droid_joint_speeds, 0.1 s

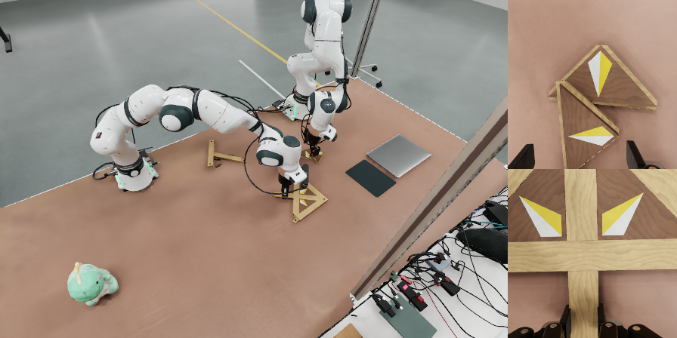R joints 55 53 -6 -77 6 131 -2, 461 48 16, 1 1 -100, 77 -63 0, 27. L joints -23 6 -11 -150 -5 143 -103, 305 319 56, -22 6 -97, 94 -26 -23, 85. Camera 1061 -512 1104, -56 36 -75, 53 85 1

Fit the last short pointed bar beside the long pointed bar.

[0.00, 0.00, 0.00, 0.00, 0.00, 0.00, 0.00, 1.00, 0.00, 0.08, 0.01, -0.02, 0.02, 0.11, -0.01, 0.05]
